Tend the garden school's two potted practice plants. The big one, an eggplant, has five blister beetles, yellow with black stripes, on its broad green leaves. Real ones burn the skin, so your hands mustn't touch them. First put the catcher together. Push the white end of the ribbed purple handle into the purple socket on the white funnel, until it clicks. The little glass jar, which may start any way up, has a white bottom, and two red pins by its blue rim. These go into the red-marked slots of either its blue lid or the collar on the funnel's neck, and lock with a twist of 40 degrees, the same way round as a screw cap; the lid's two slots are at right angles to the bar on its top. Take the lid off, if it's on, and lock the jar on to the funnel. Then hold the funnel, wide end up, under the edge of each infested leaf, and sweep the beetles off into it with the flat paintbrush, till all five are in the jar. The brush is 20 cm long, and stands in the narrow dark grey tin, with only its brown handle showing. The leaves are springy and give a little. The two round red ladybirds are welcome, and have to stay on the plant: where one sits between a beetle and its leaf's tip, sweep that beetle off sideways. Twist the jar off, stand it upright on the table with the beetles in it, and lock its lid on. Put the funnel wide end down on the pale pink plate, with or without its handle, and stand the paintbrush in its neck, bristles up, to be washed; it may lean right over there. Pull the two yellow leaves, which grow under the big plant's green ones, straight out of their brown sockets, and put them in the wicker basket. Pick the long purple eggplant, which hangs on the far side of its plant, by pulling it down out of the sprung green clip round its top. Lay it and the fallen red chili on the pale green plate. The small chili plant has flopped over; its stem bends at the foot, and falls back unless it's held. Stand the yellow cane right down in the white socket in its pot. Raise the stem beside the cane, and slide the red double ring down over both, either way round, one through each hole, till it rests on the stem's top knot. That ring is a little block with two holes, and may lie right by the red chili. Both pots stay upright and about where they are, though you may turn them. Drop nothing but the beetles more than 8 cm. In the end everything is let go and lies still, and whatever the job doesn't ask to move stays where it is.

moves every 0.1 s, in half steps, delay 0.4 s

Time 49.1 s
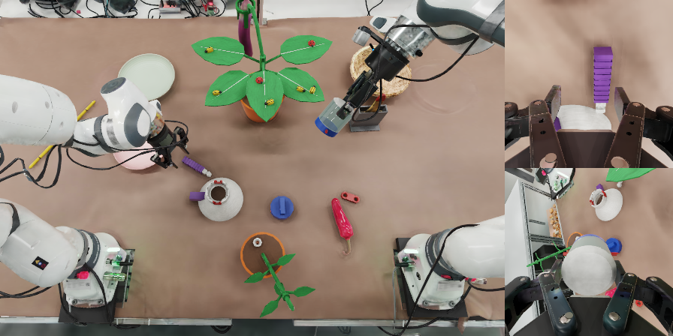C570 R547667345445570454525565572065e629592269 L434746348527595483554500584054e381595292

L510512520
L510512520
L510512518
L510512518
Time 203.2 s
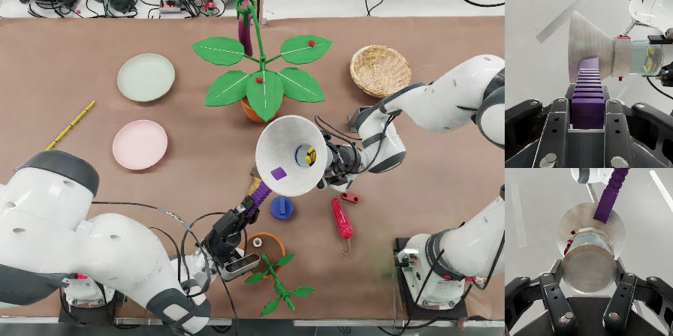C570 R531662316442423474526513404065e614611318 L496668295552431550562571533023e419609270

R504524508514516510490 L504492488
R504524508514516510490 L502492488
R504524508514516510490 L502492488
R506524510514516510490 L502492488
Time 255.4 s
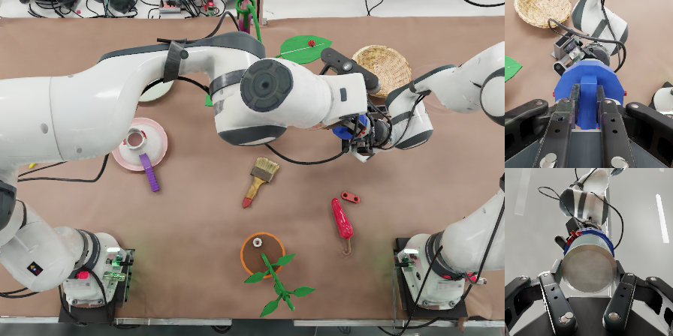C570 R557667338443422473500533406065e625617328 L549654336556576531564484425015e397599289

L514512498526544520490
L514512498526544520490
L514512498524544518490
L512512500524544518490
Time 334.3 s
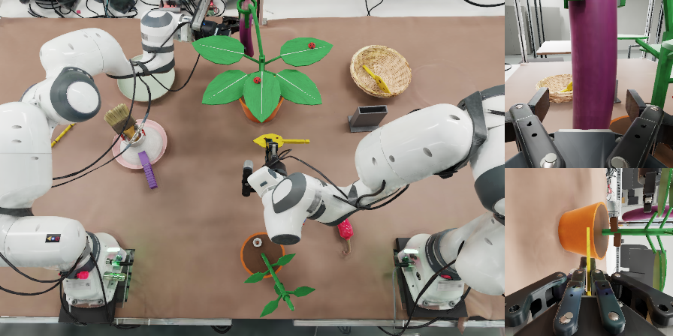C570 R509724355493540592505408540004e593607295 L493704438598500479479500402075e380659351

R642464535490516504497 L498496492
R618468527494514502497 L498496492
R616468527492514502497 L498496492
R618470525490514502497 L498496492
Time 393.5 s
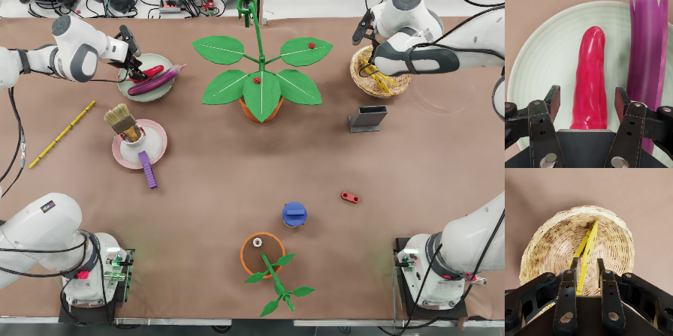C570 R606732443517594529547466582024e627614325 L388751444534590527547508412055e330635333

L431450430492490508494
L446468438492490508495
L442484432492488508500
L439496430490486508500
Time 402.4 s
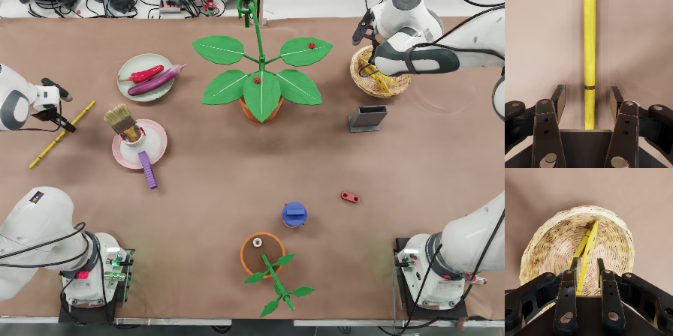C570 R606732443517594529547466581024e627614325 L320763389505600508583500444046e324613306

L500492492
L500492492
L500492492
L500492492
L500492492
L500492492
L500492492
L498492494
L498492494
L498494494
L500496494
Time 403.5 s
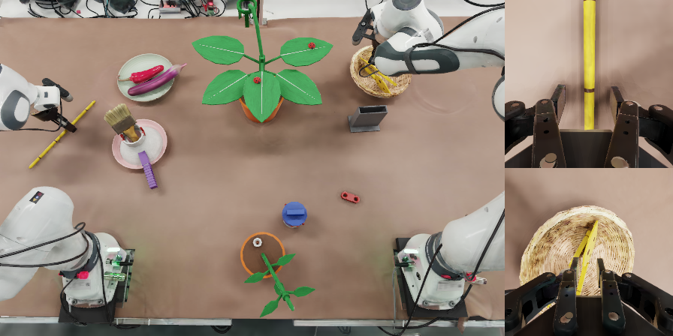C570 R606732443517594529547466581024e627614325 L320763389506600507583499444046e324614306

L500496494
L500498494
L500498494
L500498494
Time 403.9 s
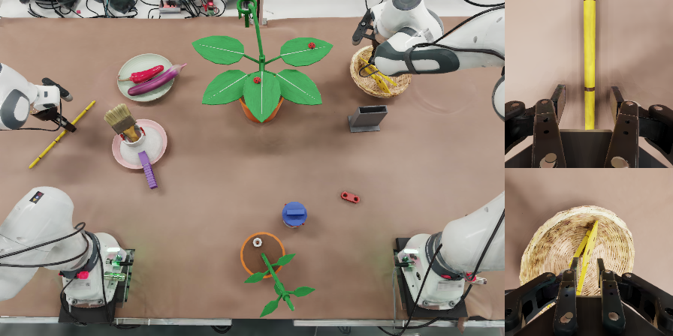C570 R606732443517594529547466581024e627614325 L320763389505600507583500444046e324614306

L500498494
L500498494
L500498494
L500496496
L500496496
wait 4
L502500504502498498460
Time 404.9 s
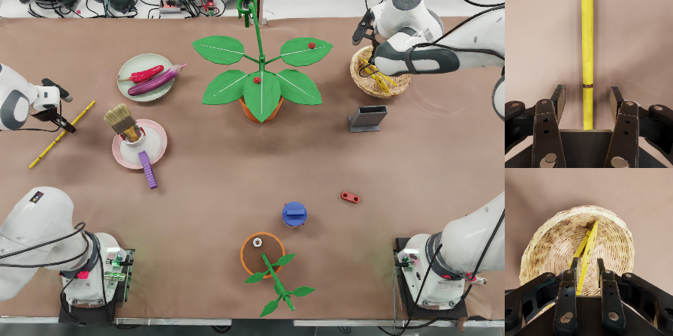C570 R606732443517594529547466581024e627614325 L320763388505600507583500444046e325613306

L500500504502498498460
L500502504502500498460
L502502504502500498473
L502502504502500498488
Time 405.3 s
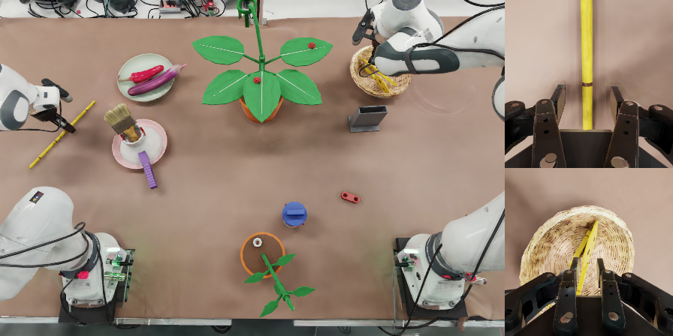C570 R606732443517594529547466581024e627614325 L320762388505600507583500444045e325613305

L504502504502500498491
L504502504502500498491
L504502504502500500491
L502502504
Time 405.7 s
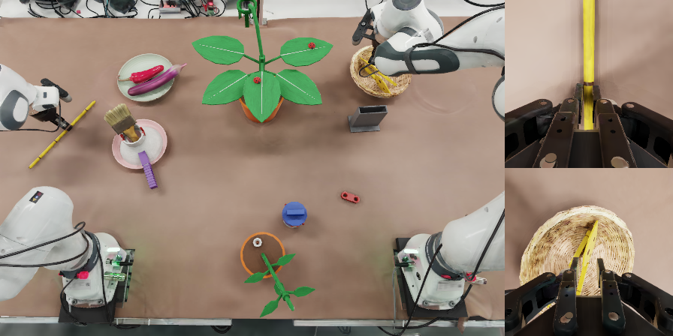C570 R606732443517594529547466581024e627614325 L319762388505600507583500444009e325613305

L502502504
L502502504
L502502504
L502502504
L502502504
L502502504
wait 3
L500494502
L500486502
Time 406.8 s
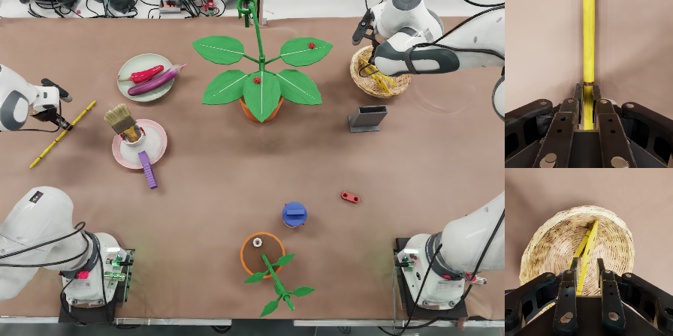C570 R606732443517594529547466581024e627614325 L320762388505600507583500444009e325613305

L500464500
L500442500
L500424498
L498414490
L496426484
L496442482494504498491
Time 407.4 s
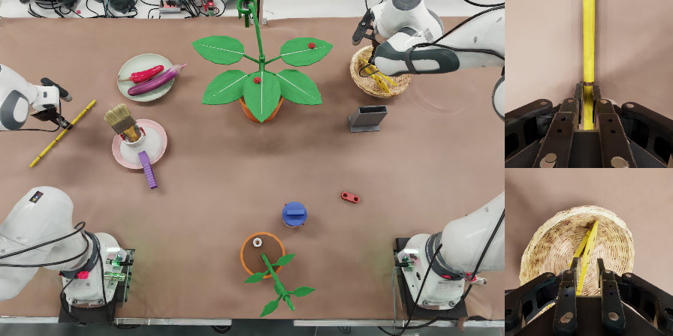C570 R606732443517594529547466581024e627614325 L320761389504600509583501444009e325612304

L500466482494504496491
L504482486496504496491
L506492490498504494491
L506494492498502494491
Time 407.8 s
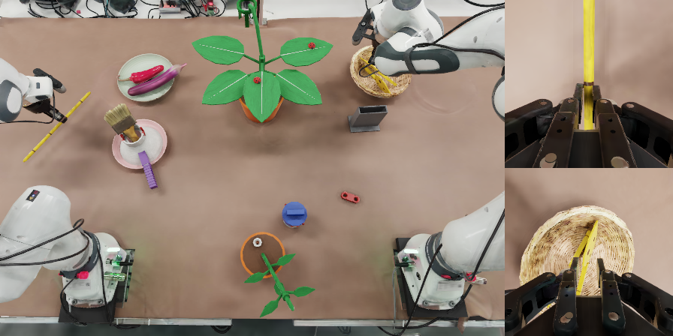C570 R606732443517594529547466581024e627614325 L320751391503599510584503445009e330607300

L504492494498502494491
L502490498498502494491
L502490498498502494491
L502490498498504494491
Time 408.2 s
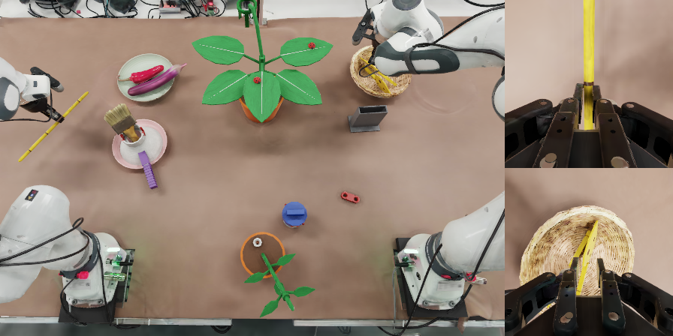C570 R606732443517594529547466581024e627614325 L319748389502600508584503445009e332605299

L502490498498504494491
L502490498498504494491
L502490498498504494491
L502490498498502494491
L500492500
L500492500
L502492500
L502492500
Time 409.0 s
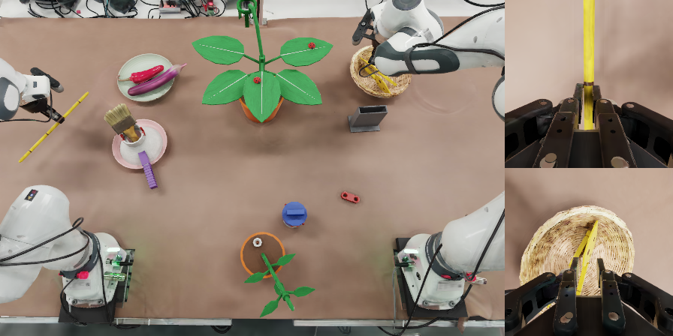C570 R606732443517594529547466581024e627614325 L320748389503600508584502445009e332605298

L500492500
L500492500
L500492500
L500492500
L500492500
L498494500
L496494502
L496496504
L498496504
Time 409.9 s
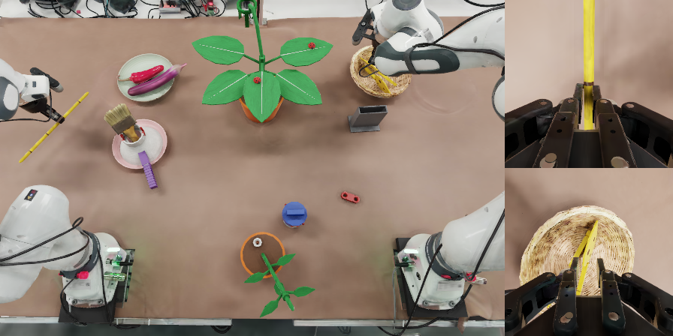C570 R606732443517594529547466581024e627614325 L320748388504600508584501445009e332605298

L498496504
L498496504
L498498504
L498498504
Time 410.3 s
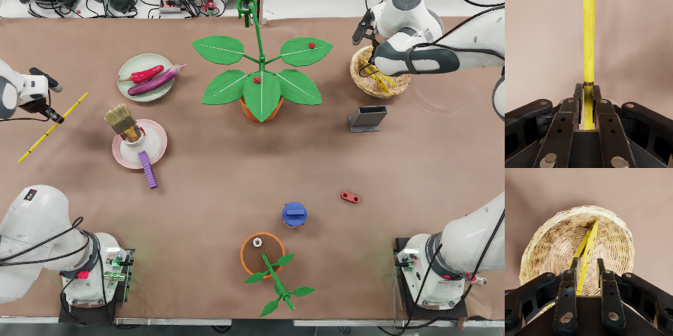C570 R606732443517594529547466581024e627614325 L320748388505600507583500445009e332605298

L498504504
L498508504
L498524504
L498540504
L498556504
L502568508
L508564514
L512564518
L512560520
L508556522
L506550522
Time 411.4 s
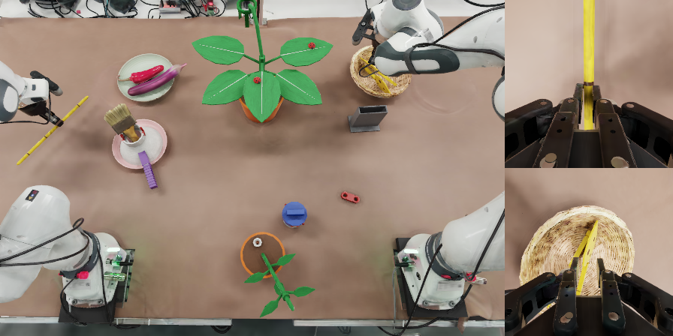C570 R606732443517594529547466581024e627614325 L318751386504600506583500444009e332606299

L506548524
L506546522
L506542522
L506538522
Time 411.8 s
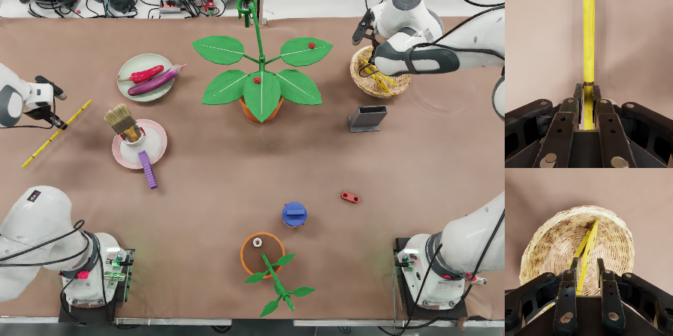C570 R606732443517594529547466581024e627614325 L319756386504600506583500444009e329608301

L506534522
L506530522
L506530520
L506530520
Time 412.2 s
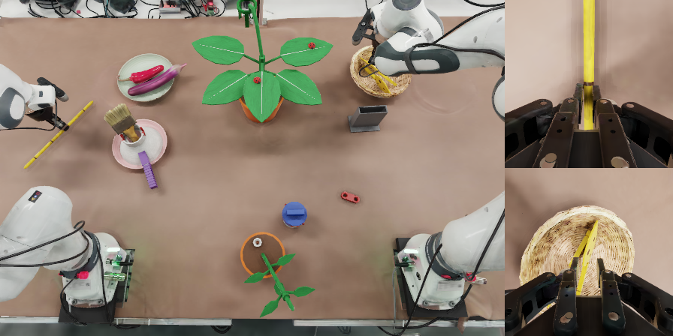C570 R606732443517594529547466581024e627614325 L319758386505600506583499444009e328609303

L506530520504498498519
L506530520504498498519
L506530520504498498519
L506530518504498498508
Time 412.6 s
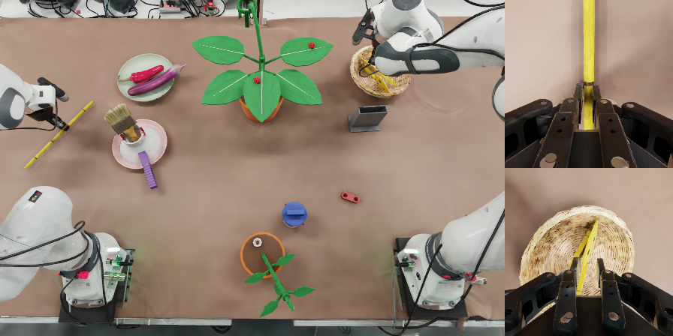C570 R606732443517594529547466581024e627614325 L319758386505600506583499444009e327610303

L506530518
L508528516
L508526514
L506522512
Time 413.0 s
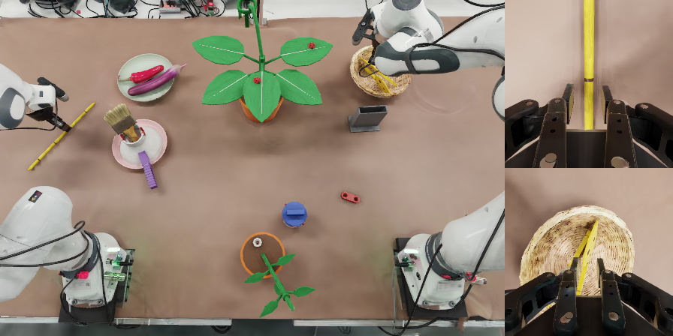C570 R606732443517594529547466581024e627614325 L319758386504600506583500444028e327610303

L506522512
L506520512
L506520512
L506524512
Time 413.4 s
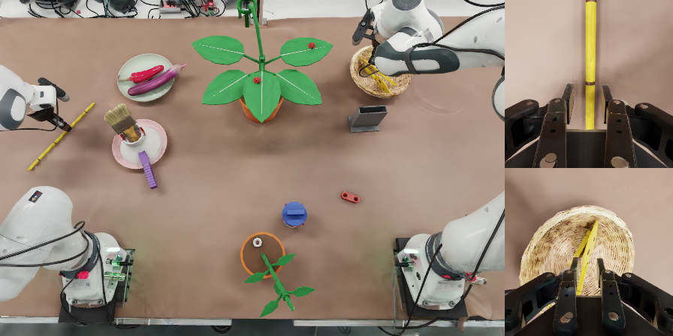C570 R606732443517594529547466581024e627614325 L319760387505600507583500444028e326611303

L506526510
L506530510
L506532510
L506530512
L506526512
L506524512
L506522512
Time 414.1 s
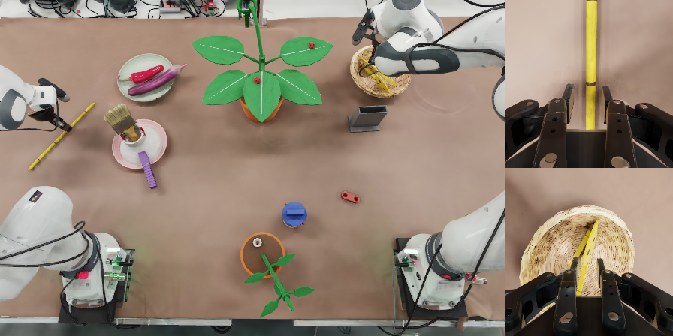C570 R606732443517594529547466581024e627614325 L319760387505600507583500444028e326611304

L506520512
L506520512
L508520510
L508522510
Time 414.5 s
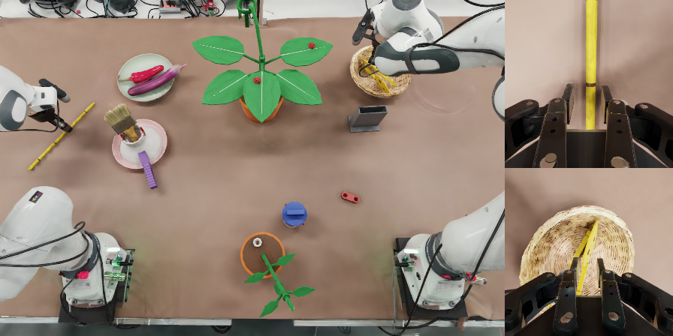C570 R606732443517594529547466581024e627614325 L319761387505600507583500444028e326612304

L508522510
L508522510
L506522510
L506522510
L506520510
L506516508
L504514508
L504512506
L502508506
L502508504
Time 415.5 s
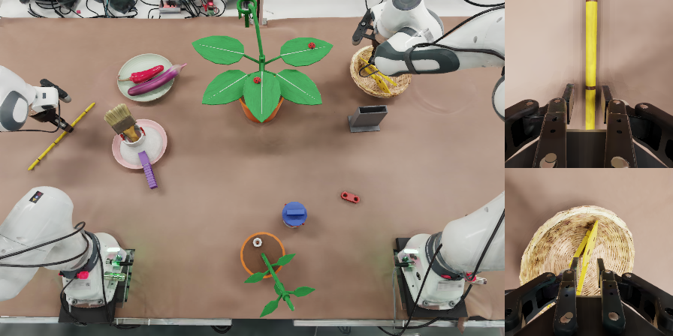C570 R606732443517594529547466581024e627614325 L319762388505600507583500444028e325612305

L502506504
L502506504
L502506504
L502506504
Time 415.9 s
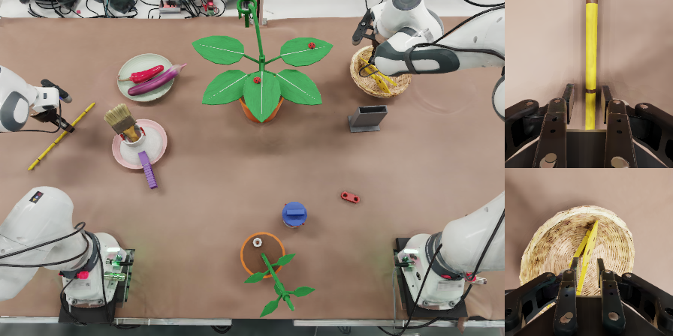C570 R606732443517594529547466581024e627614325 L320763388505600508583500444028e324613305

L502506504
L502506504
L502506502
L502506502
L502506500
L502506500
L502506500
L502506500
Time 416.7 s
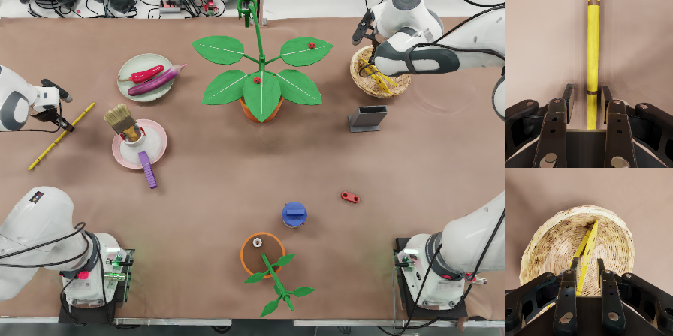C570 R606732443517594529547466581024e627614325 L319763388505600508583500444028e324613305

L502506500
L502506500
L502506500
L502506500500500500473
L502506500500500500473
L502506498500500500474
L502502494498500500490
L502502494498500500491
L502502494498500498491
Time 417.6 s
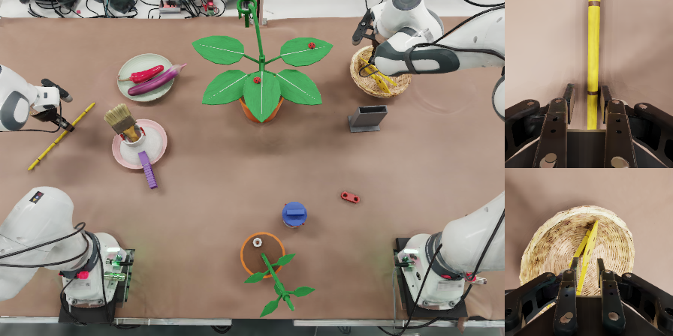C570 R606732443517594529547466581024e627614325 L320763389505600508583500444018e324613306

L502502494498500498491
L502502494
L502502494
L502502494
L502502494
L502502494
L502502494
L502502494
L502502494
L502502494
L502502494
L502502494
L502502494
R500498490500500500507 L502498494
R500496482498500498507 L502492494
R500488456496500496514 L502478494
R500482434492500494508 L502464494
R501474414490500492514 L502448494
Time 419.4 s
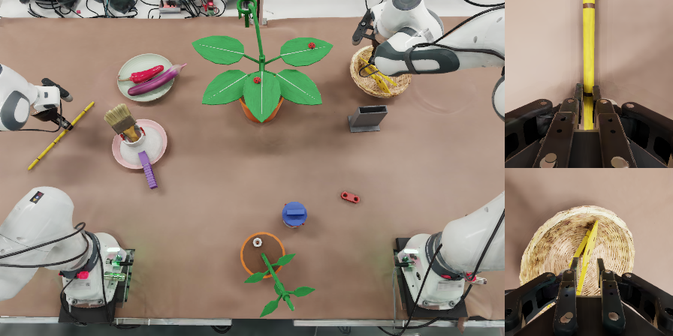C570 R606732443517594529547466581024e627614325 L320763389505600508583501444009e325613306

R503468400490502490508 L498436494
R503466398490502490508 L494428490
R505466396492502490508 L498420484496502504491
R505468396492504492508 L506414478494502506491
